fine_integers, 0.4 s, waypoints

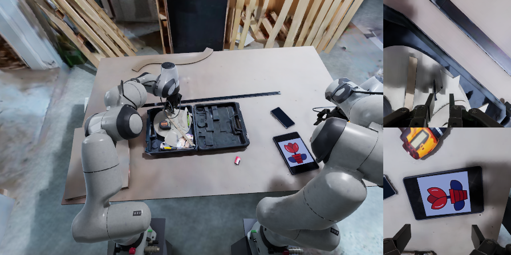R 447 -598 221, -2 21 -98, -100 -9 0, 86. L 717 161 88, 3 0 -100, 75 -66 2, 25. Camera -127 21 1122, 56 2 -83, 1 -100 -2
44738,-59812,22149,-22078,20205,2336,8596,71713,16052,8779,28520,12804,389,2453

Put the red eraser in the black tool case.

44741,-59811,22173,-22099,20188,2340,8570,60351,4151,11473,30681,6813,40,3555
